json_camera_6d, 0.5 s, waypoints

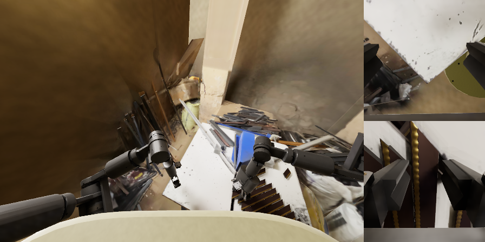R 318 408 673, 0 80 60, -32 -57 76, 35. L -39 317 656, 16 75 64, 40 55 -74, 78. Base. Camera 840, 1 -80 -60
{"right": {"position": [0.318, 0.408, 0.673], "rotation": [-0.947, 0.187, -0.259, -0.320, -0.565, 0.760], "gripper": 0.035}, "left": {"position": [-0.039, 0.317, 0.656], "rotation": [0.905, -0.370, 0.212, 0.397, 0.547, -0.737], "gripper": 0.078}, "base": [0.000, 0.000, 0.000]}

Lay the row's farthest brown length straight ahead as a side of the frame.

{"right": {"position": [0.318, 0.407, 0.675], "rotation": [-0.949, 0.187, -0.255, -0.317, -0.567, 0.760], "gripper": 0.020}, "left": {"position": [-0.040, 0.317, 0.657], "rotation": [0.902, -0.376, 0.212, 0.400, 0.544, -0.738], "gripper": 0.078}, "base": [0.000, 0.000, 0.000]}
